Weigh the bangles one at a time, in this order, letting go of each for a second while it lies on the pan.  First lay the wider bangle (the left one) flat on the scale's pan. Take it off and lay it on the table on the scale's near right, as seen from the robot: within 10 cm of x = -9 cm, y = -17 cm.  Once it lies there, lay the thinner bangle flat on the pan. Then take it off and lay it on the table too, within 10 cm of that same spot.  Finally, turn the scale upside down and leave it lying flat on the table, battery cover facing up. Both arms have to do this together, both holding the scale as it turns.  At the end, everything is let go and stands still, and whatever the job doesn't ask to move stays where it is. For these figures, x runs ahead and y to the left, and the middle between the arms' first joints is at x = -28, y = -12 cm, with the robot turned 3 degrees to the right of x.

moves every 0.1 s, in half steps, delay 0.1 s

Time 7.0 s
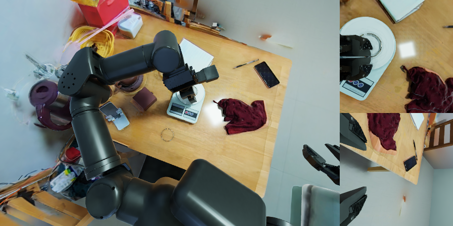C577 R646644258494559580600504505082e614643154 L524659312533594507524499403003e435594295

L497504503501500501527
L500500500500500500527
L501500501500500500523
L501500501501500499510
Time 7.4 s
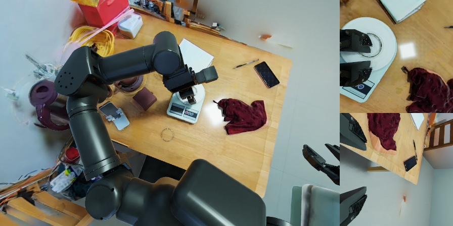C577 R646644258494559580600504505082e614643154 L524660312533594508524499403023e434592295

hold
hold
hold
hold
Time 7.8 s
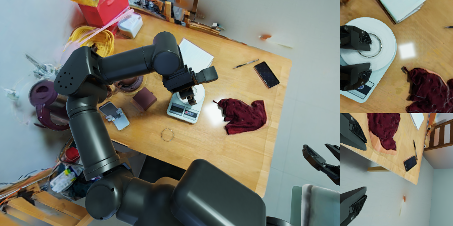C577 R646644258494559580600504505082e614643154 L524660312533594508524500403030e434592295

L500484500
L500470500
L500474503e500466497
L501490501e500476497
hold
